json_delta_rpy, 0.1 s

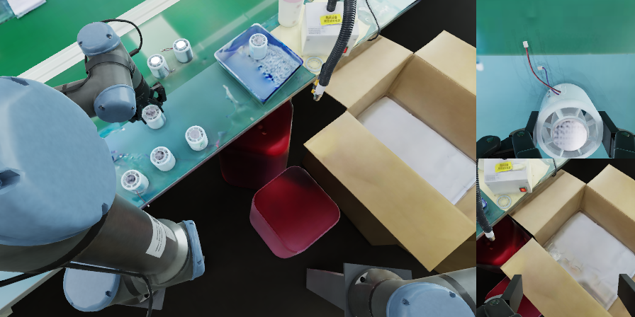R 379 -369 425, 48 -1 -88, 0 -100 1, 87. L 443 348 44, 0 0 -100, 70 -71 0, 57. Camera 69 2 763, 33 9 -94, 11 -99 -6

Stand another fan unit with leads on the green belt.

{"left": {"position": {"x": 2.2, "y": 1.9, "z": 19.5}, "rotation": {"roll": 0.0, "pitch": -0.2, "yaw": 0.0}, "grip": 0.19}}
